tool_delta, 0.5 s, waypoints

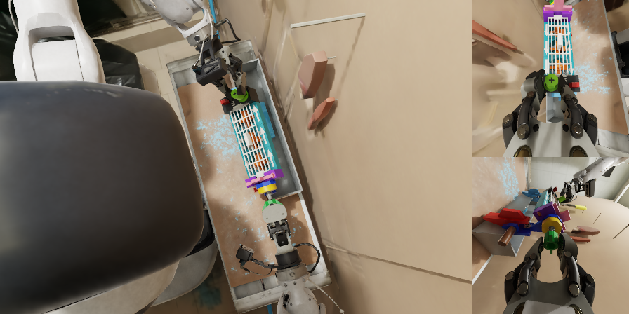R 92 889 40, -28 -1 96, -12 -99 -4, 28. L 2 832 320, 50 50 -70, -84 49 -25, 23. Camera 1056, 0 98 19, 100 0 0

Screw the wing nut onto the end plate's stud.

R500500505500500500472 L500500500500500500477
